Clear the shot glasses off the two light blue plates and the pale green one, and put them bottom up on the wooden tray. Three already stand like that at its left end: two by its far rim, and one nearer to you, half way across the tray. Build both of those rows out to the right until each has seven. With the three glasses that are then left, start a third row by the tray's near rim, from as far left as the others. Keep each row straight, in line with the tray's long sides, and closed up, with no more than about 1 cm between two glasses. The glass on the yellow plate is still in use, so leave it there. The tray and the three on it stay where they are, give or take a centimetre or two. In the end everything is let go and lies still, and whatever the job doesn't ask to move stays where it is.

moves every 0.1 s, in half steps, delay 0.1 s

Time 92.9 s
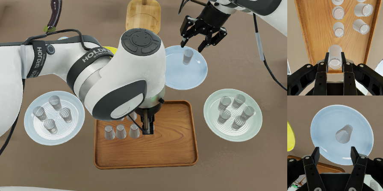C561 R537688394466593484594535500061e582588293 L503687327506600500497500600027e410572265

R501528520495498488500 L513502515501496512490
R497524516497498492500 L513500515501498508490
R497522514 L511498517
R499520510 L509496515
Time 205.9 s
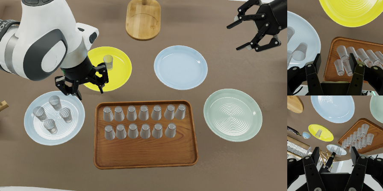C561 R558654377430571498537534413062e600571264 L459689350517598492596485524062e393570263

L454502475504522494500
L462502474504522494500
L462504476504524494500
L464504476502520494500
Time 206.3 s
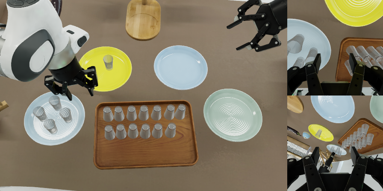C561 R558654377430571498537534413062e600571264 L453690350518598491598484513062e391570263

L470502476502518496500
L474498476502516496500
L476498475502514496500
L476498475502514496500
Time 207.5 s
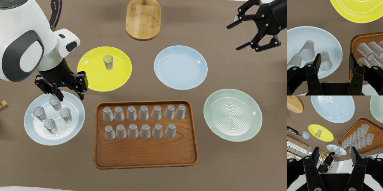C561 R558654377430571498537534413062e600571264 L447693348518598489598481499062e389570262

L497490484
L497492492
L498496498
L496500504
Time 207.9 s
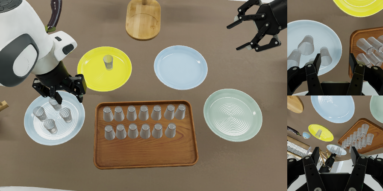C561 R558654377430571498537534413062e600571264 L447691346521597489598479499061e386570259

L496504506
L497504508
L499504508
L498504506
L498504506
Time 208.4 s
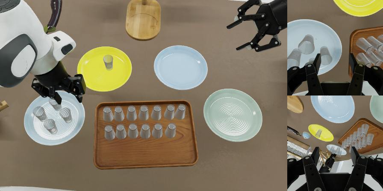C561 R558654377430571498537534413062e600571264 L447691346521597490598479498061e386570259

L500504506
L500504506
L500504506
L500504506
L500504506
L502502506
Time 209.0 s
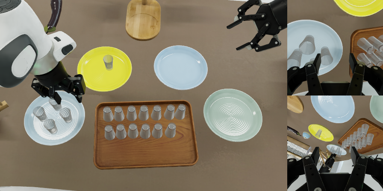C561 R558654377430571498537534413062e600571264 L446692346520597490598480498061e386570259

L502502504
hold
hold
hold
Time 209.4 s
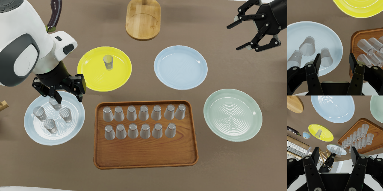C561 R558654377430571498537534413062e600571264 L447692347519598490598481498061e387570260

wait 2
L493502488505500508500
L486504477509500517500
L482506465514500523500
L479508453516500525500
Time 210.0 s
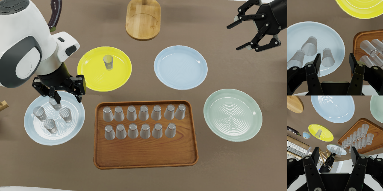C561 R558654377430571498537534413062e600571264 L445693346511599492599489498061e388570259

L479506453513500519500
L477502455513500513500
L480504465508502505500
L482508473506500502500
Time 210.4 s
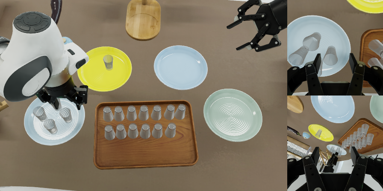C561 R558654377430571498537534413062e600571264 L444696342499600498600501497061e389570257

L485516479
L489522481
L491522483
L491522485
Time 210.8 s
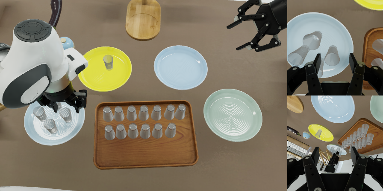C561 R558654377430571498537534413062e600571264 L443698341499600499600501498061e388570257

L491516489
L491512491
L494508492
L494508494
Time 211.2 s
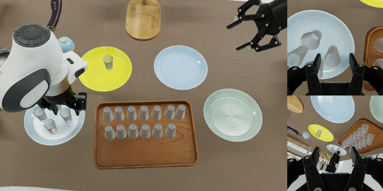C561 R558654377430571498537534413062e600571264 L443699340500600499600500498061e388570257

L494506494
L494508494
L494506494500500500460
L494504494500500498460
L496500496500500498460
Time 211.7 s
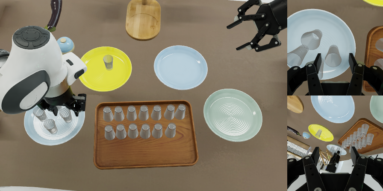C561 R558654377430571498537534413062e600571264 L443700340500600499600500498043e388570257

L498498498500502498460
L498498498500502500467
L500498498500502500467
L500498498500502500467
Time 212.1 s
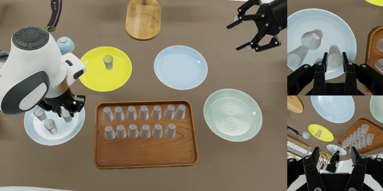C561 R558654377430571498537534413062e600571264 L442701340500600500600500498033e388570257

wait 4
R494502498496502506506 L500482498
R488504497493504510506 L500466498
R478506493487506521506 L500436498499500490490
R471510492482508529500 L502408498499500482490
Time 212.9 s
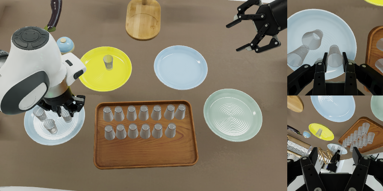C561 R557654376427568497534533412068e600571265 L442699340500600500600500497033e387570255

R478510495483506523500 L504416496499500482490
R474512494484506525500 L520408497498498472490
R465512492484506527500 L538406498498498462490
R467508492486504525500 L542422497496498464490
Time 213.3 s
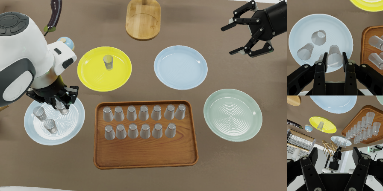C561 R552656375418558495527529408068e599572268 L442688342510599502599490497033e380571249

R469510492485504523500 L552422505496498462490
R469508492485506523500 L563420512495498460490
R467506492486506525500 L571418519495500460490e482504503
R467508490484506525500 L582424527495500460490e495500518
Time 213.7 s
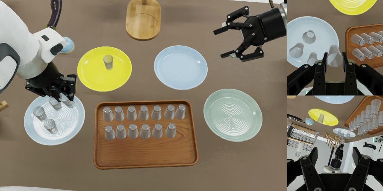C561 R547657373412548493521525405068e599573271 L448678343528596501596472498033e374573246

R465508490484506525500 L588430534496500462490
R465510490486506525500 L595438538496500462490
R474506494489504521500 L581452537498498470490
R471506492489504521500 L585466545498498472490
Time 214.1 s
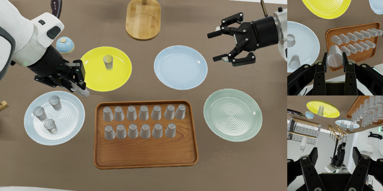C561 R542659372407537493515520403068e598574273 L458669346545589501589455497033e372573249

R467506492487504523500 L592474552498498470490
R461506490486504525500 L602476560498498466490
R471506492489502519500 L579486551498498476490
R470508494489504519500 L582492555498498476490
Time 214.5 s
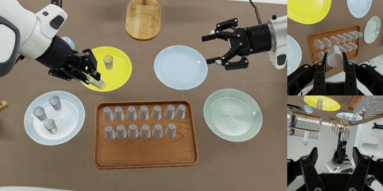C561 R538661370404528493511515402068e597575276 L469665351558581500581442498033e373572255

R468506494487504523500 L590494558498498472490
R463504492486506525500 L600492564500498468490
R457506491484506527500 L605496567500496468490
R451508491484506527500 L609498571502496468490
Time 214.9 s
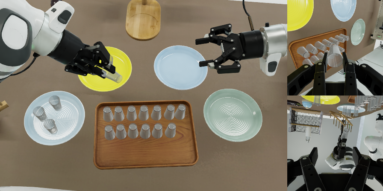C561 R533662369402517495507509401068e596577279 L480664355571570499570429499033e379572263

R449506491484506527500 L609498573502496468490
R433504492486504525500 L603498570502496462490
R419502493488504525500 L596496566501498458490
R435500494491502517500 L570496554504498470490
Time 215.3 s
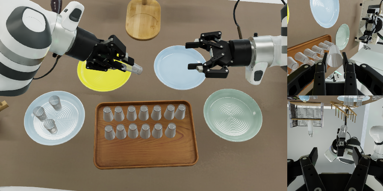C561 R524663368400505497503502400068e594579282 L493664361584554499554416501033e389571270

R433500494495500510500 L547496545504498466490
R432496498498500506500 L534488534503496460490
R430494502 L526484526503496454490
R430496504 L517490523503496456490
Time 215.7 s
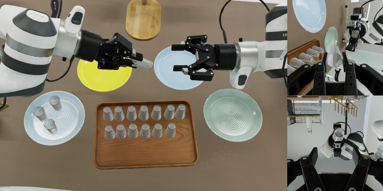C561 R515663367400501497503500400068e592580284 L497664365593537500537407501033e398572274

R436498506 L515494519504496462490
R456498509 L513498519504496474490
R463498510 L513498521504496476490
R469498514 L515494521504496474490
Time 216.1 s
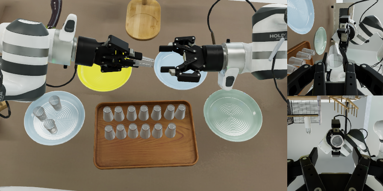C561 R508663366400501496504499400068e590580283 L497663364598522500522402501033e403573277

R469498514 L513494521502496474490
R467498514 L511500521502496476490
R469498514 L509502521503494480490
R469498514 L511502521505494480490
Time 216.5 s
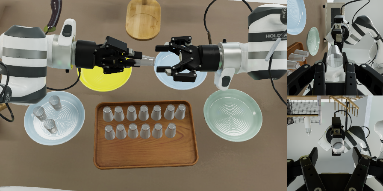C561 R505663366400501497503500400068e589580283 L497662364599510500510401501033e408574279

R469500514 L511500521505494480490
R471500514 L511500521503496480490
R475500514 L511502521503496486490
R481500513 L511504521503496492490e525512518
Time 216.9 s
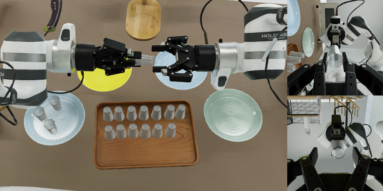C561 R503663365400501497503500400068e588580283 L497662364600502500502400502033e411576281

R485500515 L513502521504496494490
R485498515 L513496521504494494490
R487498515 L513494521504494496490
R487498515 L511498517
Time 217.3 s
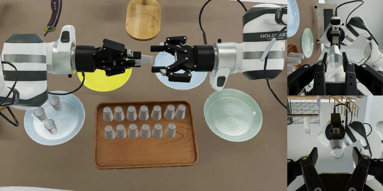C561 R502663366400501497503500400068e588580284 L498662365600500502500400501033e413576282

R489500513 L511502513
R493500508 L507504512
R496500506 L505506508
L500504504
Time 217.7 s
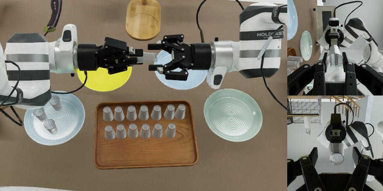C561 R500663367400501497503500400068e588581285 L499662367600500503500400500033e413577282

R504498502
R506498500
R504498498
R502498498 L500496498
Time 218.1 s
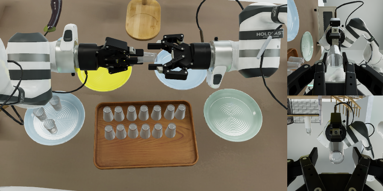C561 R500663368400500497503500400068e588581285 L499663367600500503500400500033e414577283

R502498496 L500496498
R500498496 L500496498
R502498496 L500496498
R502498496 L500496498
R502498496 L500496498
R502498496 L500496498
R502498496 L500496498
R502498496 L500496498
R502498496 L500496498
R502498496 L500496498
R502498496 L500498498
R502498496500500500460 L500498498
R502498496500500500460 L500498498
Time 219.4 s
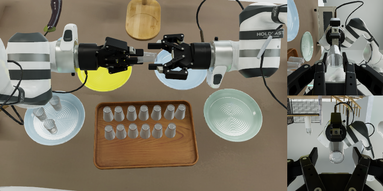C561 R500663368400500497503500400067e588581285 L499663367600500503500400500033e414577283

R502498496500500500460 L500498498
R502498496500500500460
R502498496500500500464
R502498500500500500473 L500498496
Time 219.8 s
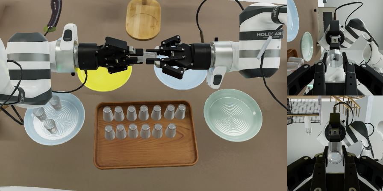C561 R500663367400500497503500400027e588581285 L499663368600500503500400500033e414577283

R502498500500500500473 L500498496
R502498500500500500473 L500498496
L500498496
L500500496
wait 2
L498500496500502500528
L496502496500502500528
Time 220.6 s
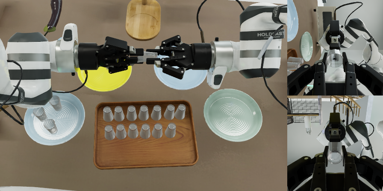C561 R501663367400500497503500400027e588581285 L499662367600500503500400500033e414577283

R510502501501500492490 L490502497498502506528
R520502501501500484490 L484504497497500514520
R530504492502500468490 L469504492496500528506
R535504482501498454490 L459500489494500538500
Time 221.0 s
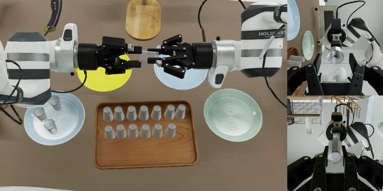C561 R503664368400505498502501400027e589579282 L498664367600506502506400501061e411576281

R538502468501498446490 L444496475495500542500
R537500456500500444490 L434494466495498544500
R536504440500500444490 L423504453495498542500
R534512430503500446490 L418510443495498540500
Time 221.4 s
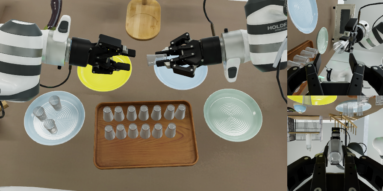C561 R509664364405532497503500400027e592574272 L490665364595531500531405504061e397572275

R524512440501500458490 L439508452496498528500
R524516440501500460490 L439514452496498528500
R526522440501500458490 L435526452496498532500
R521522451500500464490 L441526462496498530500
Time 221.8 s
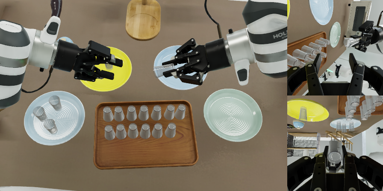C561 R514666356414551497504501400027e595570259 L480668356589546499546412506061e383571267

R521522447502500462490 L437526460496498530500
R524524442501500458490 L431528456496498534500
R521520451502500464490 L440524464496496528500
R523520446504500462490 L435522462496496530500
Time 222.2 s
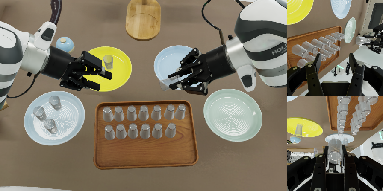C561 R518670348426567497504500400027e597569251 L472673350579561497561421508061e376572261

R526524444503500458490 L429528456496496534500
R523520452504500464490 L438524464498496530500
R523520448504500462490 L435526460498496530500
R527524446503500460490 L429530456496496534500
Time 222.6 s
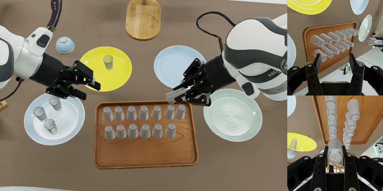C561 R522674341440580497505499400027e598568244 L463677344569572496572431509061e373572254

R523520456504502466490 L437528462496496530500
R526520460504502464490 L435528458496496532500
R532522464505502460490 L431530452494498534500
R530518474506502466490 L439526458494498528500
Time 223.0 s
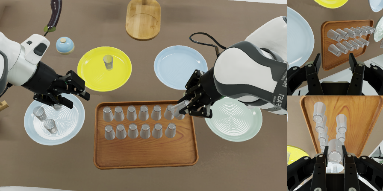C561 R526678334456590496505498400027e598569238 L454682338555583495583445510061e373573246

R525518480506500464490 L435526454492498531500
R523520484506500464490 L435528454492496531500
R519518489504500464490 L437528454492496531500
R514518493504500466490 L443526460494496530500
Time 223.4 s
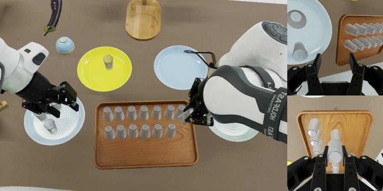C561 R530682330473596498505499400027e597569235 L446686333542590493590458511061e374574240

R510516499502500470490 L452524465494498528500
R506514504502500472490 L458520471494498526500
R502512506500500476490 L464518476493496522500
R497510508499500480490 L469514480493496520500
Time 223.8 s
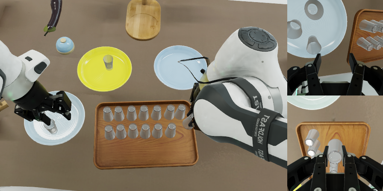C561 R533685329487599500505501400027e595569235 L441689329531595492595470512061e376574236

R491508511497500482490 L471514482495496518500
R487508515497500484490 L471512482495498516500
R485508517497500484490 L471514482495498516500
R483510517497498484490 L471512482495498516500e521498489
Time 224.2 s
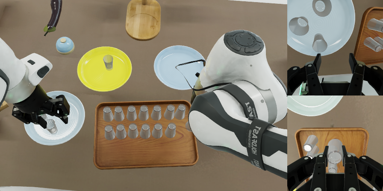C561 R534686328495600501504501400027e594569235 L439691327525596491596476512061e378574235

R481508517497498488490 L475510486495496512500e521500489
R481504515497500492490 L479506489495496510500
R481502515 L483504491495496508500
R483500515 L487504491494496506500
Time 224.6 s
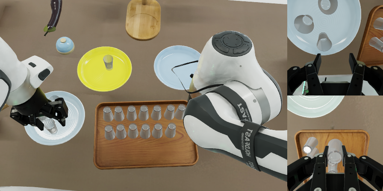C561 R534687328499600501505501400027e592569237 L437692326521597491597480512061e379574234

R485498515 L490502493496498504500
R483498515 L490502493496498504500
R485500513 L490502495
R487502509 L492500497
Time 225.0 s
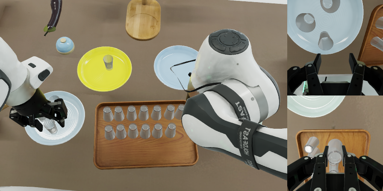C561 R533686329500600501505501400027e592569239 L436692325520597490597481513061e380574234

R494504504
R498502502
hold
R504496498
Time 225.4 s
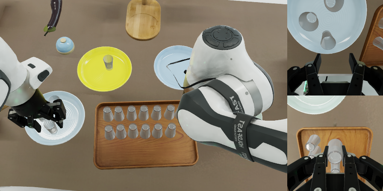C561 R532687330500600499505499400027e591569241 L435692325519598489597482514061e380574234

R504496496
R504496496
R504496496
R504496496
R504496496
R504496498
R504496498
R504496496
R504498496
R504498496
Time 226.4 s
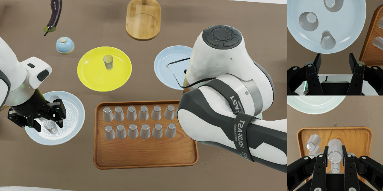C561 R532687330501600500505500400027e591569241 L435692325519598490597482513061e380574234

R504502496
R502502498
hold
hold
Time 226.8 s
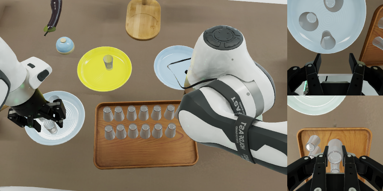C561 R532687330501600500505500400027e591569240 L435692325519598490597482513061e380574233

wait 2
R498518500 L493506514507500516500
R498534500 L484510527516500529500
R496550502 L484514533518498533500
R494564504 L486518535518498531500
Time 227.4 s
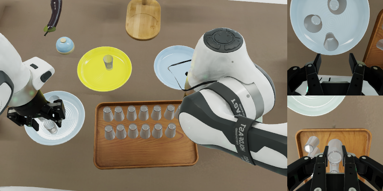C561 R533689329501600500505500400027e591569241 L433692327509600495599492513061e382574233

R491568509 L492526529511500519500
R487570511 L495534520505500510500
R485562513 L499544516
R485552513 L501552512
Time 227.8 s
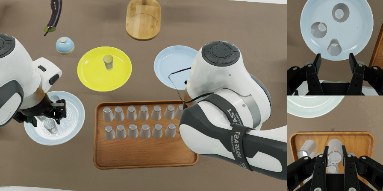C561 R533696328501600501505501400027e590569244 L432693329501600501599499513061e385573233

R483540513 L501554510
R483532513 L501552508
R483524513 L500542506
R483520513 L500534506
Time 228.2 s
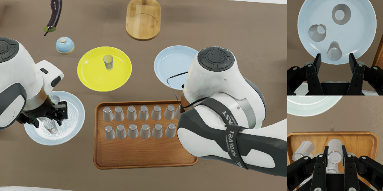C561 R532700328501600501505501400027e589569247 L432697329501600500599499513061e386572236

R483516513 L500526506
R483516513 L500524506
R485516515 L500522506
R485516515 L500522506
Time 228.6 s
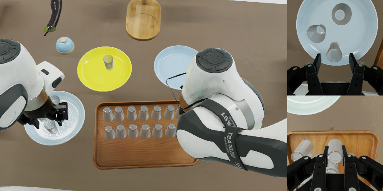C561 R531700328501600501505501400027e589569248 L432698330501600500599499513061e387572237

R487516515 L500522504
R487516515 L500516502
R487514513 L500510502
R489510511
